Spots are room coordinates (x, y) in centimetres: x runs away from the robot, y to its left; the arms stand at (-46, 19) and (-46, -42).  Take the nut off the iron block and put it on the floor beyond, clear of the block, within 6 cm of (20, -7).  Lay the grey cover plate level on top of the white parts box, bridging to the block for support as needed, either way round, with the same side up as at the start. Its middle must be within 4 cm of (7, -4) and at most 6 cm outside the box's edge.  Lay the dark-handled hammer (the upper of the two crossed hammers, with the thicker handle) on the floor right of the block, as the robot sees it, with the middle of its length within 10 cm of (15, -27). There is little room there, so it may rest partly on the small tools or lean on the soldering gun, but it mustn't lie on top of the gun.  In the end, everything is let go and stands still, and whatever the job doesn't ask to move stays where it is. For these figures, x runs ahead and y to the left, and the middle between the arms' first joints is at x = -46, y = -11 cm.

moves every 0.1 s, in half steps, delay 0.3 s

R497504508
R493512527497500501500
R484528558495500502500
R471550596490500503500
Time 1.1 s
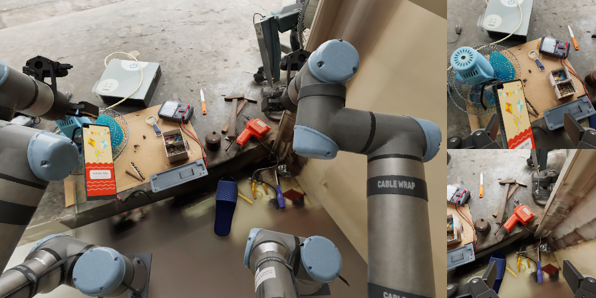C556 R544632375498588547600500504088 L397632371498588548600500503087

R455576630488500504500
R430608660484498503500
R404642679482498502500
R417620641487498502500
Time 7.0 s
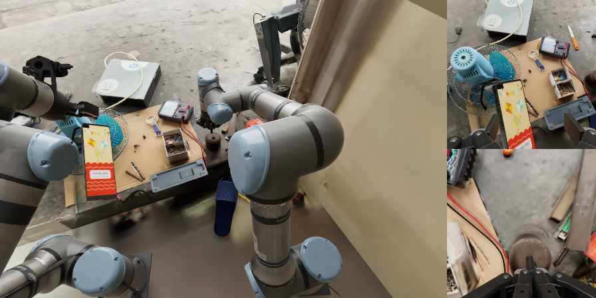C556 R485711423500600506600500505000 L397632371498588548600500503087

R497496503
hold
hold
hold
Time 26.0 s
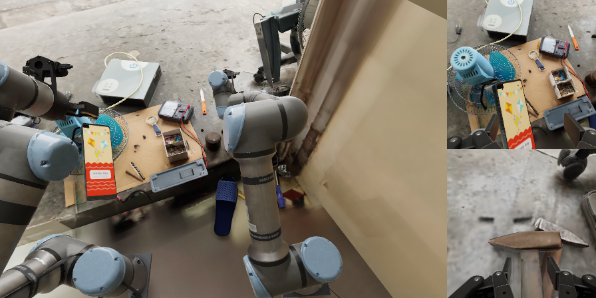C556 R514727484526584547597476489052 L397632371498588548600500503087

R501504498500500500460
hold
R501502498498500499460
R501502498498500499472
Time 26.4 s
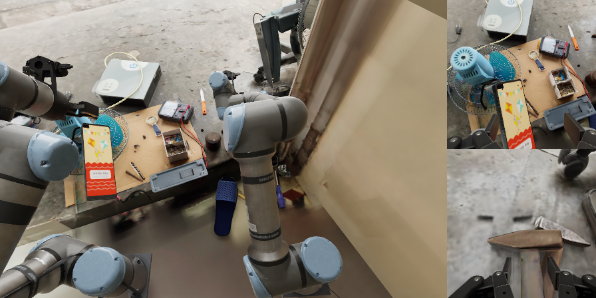C556 R515728484526584547597477489041 L397632371498588548600500503087

R501502498498500499471
R501502498498502499471
hold
hold
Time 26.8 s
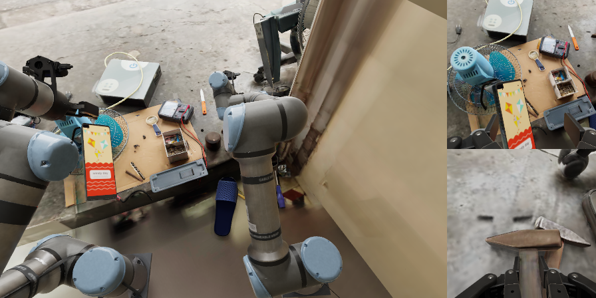C556 R515728484526584547597476489029 L397632371498588548600500503087

hold
hold
R500482500
R500462500
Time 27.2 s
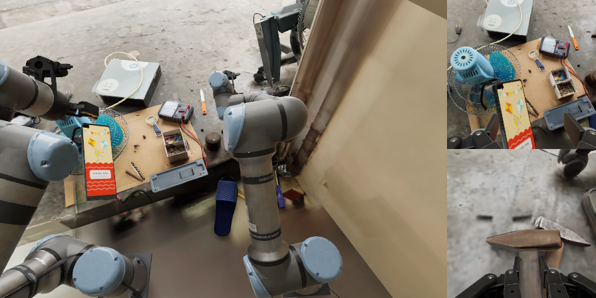C556 R515728484526584546596476488029 L397632371498588548600500503087

R493434489
R485408482
R484414486
R487434489
R492458493
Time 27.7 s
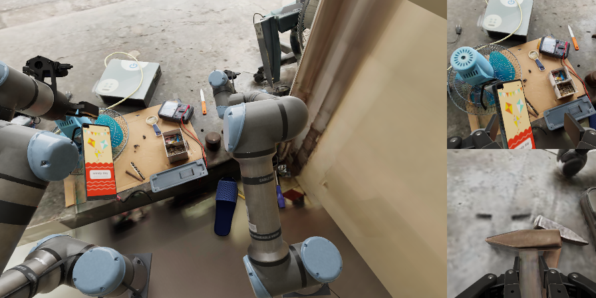C556 R515724483527585545596476488029 L397632371498588548600500503087

R495474496
R498484499
R499492502
hold
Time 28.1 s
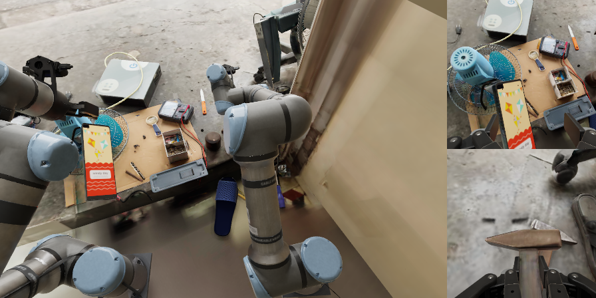C556 R513717481527585546596476488029 L397632371498588548600500503087

R501504503
R501506503
R501506503
R497510490500496500490
